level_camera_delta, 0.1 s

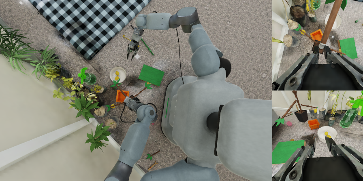R -67 1050 329, -34 52 -78, -92 0 40, 33. L -57 935 -19, -35 91 21, 52 0 85, 14. Camera 1251, -1 100 6, 100 1 0

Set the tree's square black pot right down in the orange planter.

R500500500500500500499 L490500510500517501486
